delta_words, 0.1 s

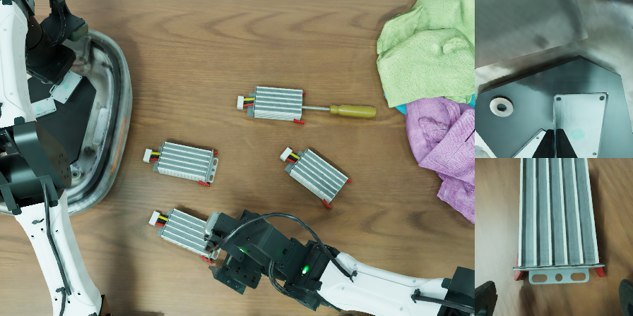R -17 868 133, -59 76 26, 42 1 91, 83. L -331 781 433, 0 100 2, 88 1 -47, 2. Camera 906, 1 94 33, 100 -1 0

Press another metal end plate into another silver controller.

R tipaway 0 open 1 L left 1 up 20 tipaway 3 tipleft 1 close 2
